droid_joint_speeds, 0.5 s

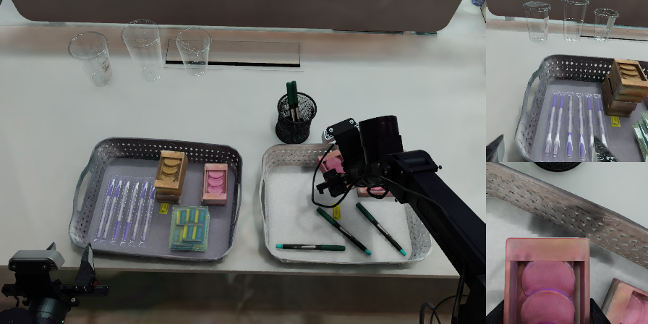R joints 11 102 77 -34 -7 -14, 430 -194 99, 43 22 -87, 45 -89 0, 51. L joints 2 3 10 -20 2 -3, 230 303 160, 97 0 -25, 1 -100 6, 61. Camera 16 5 870, 49 0 -87, 3 -100 1

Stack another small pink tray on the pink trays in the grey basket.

[0.58, 0.22, 0.53, -0.33, 0.45, 0.79, 0.49, 0.00, 0.00, 0.00, 0.00, 0.00, 0.00, 0.29]
